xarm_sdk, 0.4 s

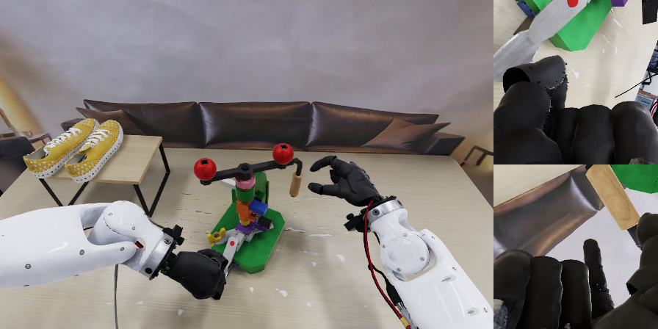R 528 -173 215, 24 96 -17, -97 24 0, 42, tips -51 -118 198, -29 -167 200, -42 -128 96, -29 -131 86, -8 -124 83. L 353 61 92, 39 -14 -91, -35 -94 0, 0, tips 4 156 186, -4 150 174, -28 134 93, -16 135 89, 2 128 78. Camera 83 -17 686, 72 1 -69, 1 -100 -1
right.set_servo_cartesian([528.0, -172.6, 214.8, 178.8, 80.4, -105.2])
right.set_gripper_position(381)
right.move_thumb(-50.8, -118.1, 198.3)
right.move_index(-29.1, -167.4, 200.0)
right.move_middle(-42.2, -128.0, 96.2)
right.move_ring(-28.7, -131.2, 86.3)
right.move_little(-8.1, -123.9, 83.5)
left.set_servo_cartesian([353.4, 61.0, 91.6, -179.7, -24.6, -20.8])
left.set_gripper_position(0)
left.move_thumb(4.2, 156.3, 185.8)
left.move_index(-4.1, 149.9, 174.5)
left.move_middle(-28.2, 133.7, 93.0)
left.move_ring(-15.9, 135.1, 89.2)
left.move_little(2.2, 127.8, 77.7)

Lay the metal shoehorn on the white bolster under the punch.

right.set_servo_cartesian([528.0, -172.4, 214.6, 178.9, 80.4, -105.0])
right.set_gripper_position(398)
right.move_thumb(-50.6, -118.2, 198.3)
right.move_ring(-28.8, -131.3, 86.2)
left.set_servo_cartesian([358.2, 57.9, 87.2, -179.7, -24.5, -20.9])
left.move_thumb(5.4, 157.2, 184.8)
left.move_middle(-28.4, 133.9, 92.9)
left.move_ring(-16.0, 135.2, 89.2)
